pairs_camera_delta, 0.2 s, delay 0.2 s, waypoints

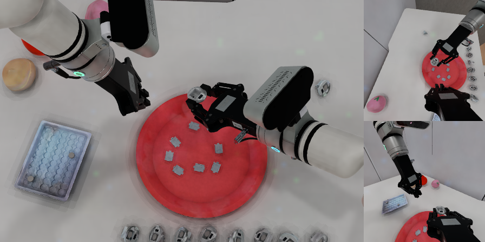R 32 -38 719, -66 -31 68, 66 -68 33, 31. L -63 -36 694, 35 29 89, 17 92 -36, 9. Camera 780, 0 -36 -93

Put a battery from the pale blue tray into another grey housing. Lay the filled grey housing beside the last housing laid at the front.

R: position x=-12 y=+6 z=-4 rotation rx=+5.2 ry=-6.6 rz=-5.7 grip=-13 | L: position x=+19 y=-5 z=-7 rotation rx=+0.6 ry=+3.4 rz=+4.9 grip=-9
